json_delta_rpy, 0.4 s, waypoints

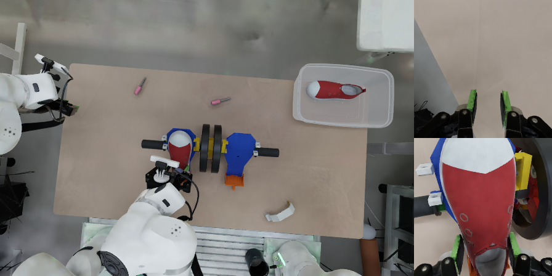R 379 100 128, 47 -19 -86, -13 -98 14, 56. L 552 474 139, 6 -3 -100, -38 -92 0, 30. Camera 448 11 819, 5 0 -100, 8 -100 0

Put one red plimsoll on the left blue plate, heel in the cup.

{"right": {"position": {"x": 3.4, "y": 0.2, "z": -11.0}, "rotation": {"roll": -0.4, "pitch": 0.2, "yaw": 0.5}, "grip": 0.19}, "left": {"position": {"x": -0.4, "y": 0.0, "z": 0.1}, "rotation": {"roll": -0.1, "pitch": 0.0, "yaw": 0.0}}}
